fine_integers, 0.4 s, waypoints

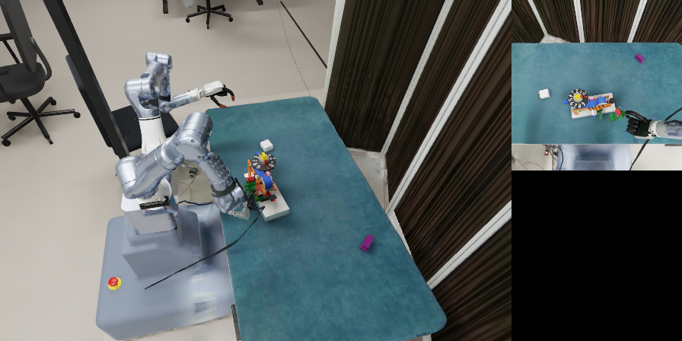R 343 -146 236, 82 57 -8, -11 2 -99, 24, tips -20 99 105, -39 120 132, -34 77 77, -48 82 64, -65 80 58. L 330 438 225, 60 -41 -69, 79 18 58, 43, tips -4 94 122, 12 127 148, 13 82 71, 32 78 72, 49 80 66. Camera 225 -829 1142, 12 65 -75, 98 -19 -1
34345,-14584,23611,-14664,8459,-6678,2384,-2029,9862,10469,-3897,12019,13205,-3430,7750,7718,-4754,8165,6445,-6525,8034,5819,32981,43811,22458,16136,16842,1683,4273,-410,9424,12180,1181,12672,14764,1312,8158,7150,3239,7844,7220,4928,8026,6562

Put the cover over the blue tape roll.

40102,-11438,26089,-18452,5485,-9718,0,-2045,9835,10527,-3891,11941,13181,-3420,7750,7701,-4753,8165,6444,-6525,8034,5819,32971,43789,22468,16119,16844,1679,4926,-414,9456,12142,1182,12656,14762,1312,8159,7149,3239,7844,7220,4928,8026,6561
